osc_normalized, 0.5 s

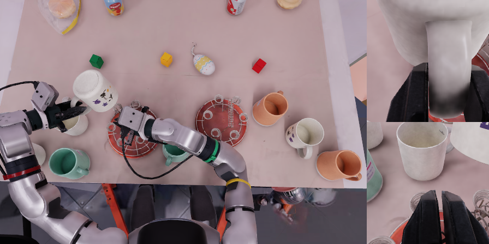R 321 162 171, 27 88 -39, 96 -29 1, 4. L 357 257 204, 47 -69 -54, -68 -68 27, 19. Camera 137 -5 853, 26 -3 -97, -2 -100 2

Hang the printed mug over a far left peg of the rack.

[0.000, 0.000, 0.000, 0.000, 0.012, 0.001, 0.91, 0.006, 0.014, -0.090, -0.017, 0.013, 0.009, 1.00]
